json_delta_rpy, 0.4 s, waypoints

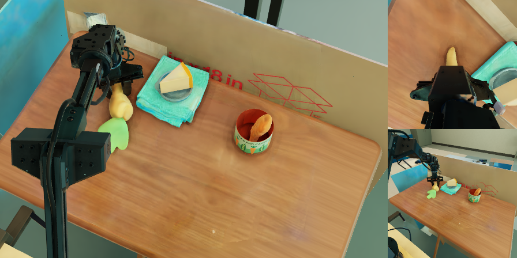R 404 163 20, 0 0 -100, 64 -77 0, 18. Camera 20 -173 847, 40 19 -90, 43 -90 0

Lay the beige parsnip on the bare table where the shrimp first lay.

{"arm": {"position": {"x": -11.2, "y": -16.0, "z": 28.1}, "rotation": {"roll": 0.3, "pitch": -0.1, "yaw": 0.0}, "grip": 0.00}}
